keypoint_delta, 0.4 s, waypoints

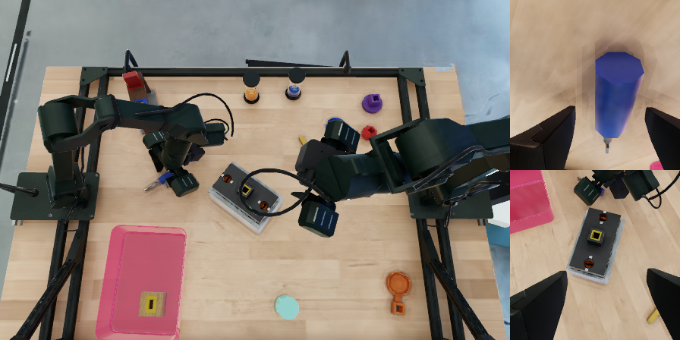R 81 617 182, -56 81 19, 32 0 95, 54. L -247 916 277, -40 87 -28, 56 -1 -83, 48. Camera 932, -1 95 31, 100 1 0

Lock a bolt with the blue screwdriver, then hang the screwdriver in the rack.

R500500500498500496502500504 L499501500476500535525499463
